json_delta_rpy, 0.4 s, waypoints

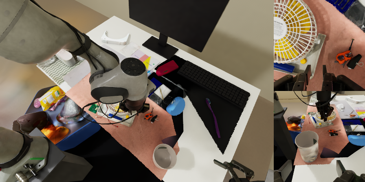R 350 -328 175, 7 82 -57, 100 -9 0, 88. L 415 24 70, 2 0 -100, 53 -85 1, 27. Camera 208 -137 715, 42 30 -86, 58 -81 0

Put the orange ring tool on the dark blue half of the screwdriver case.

{"right": {"position": {"x": -0.1, "y": -0.1, "z": -0.1}, "rotation": {"roll": -0.2, "pitch": -0.1, "yaw": -0.2}}, "left": {"position": {"x": 14.6, "y": -20.3, "z": 5.0}, "rotation": {"roll": 0.1, "pitch": 1.2, "yaw": -49.2}, "grip": 0.51}}
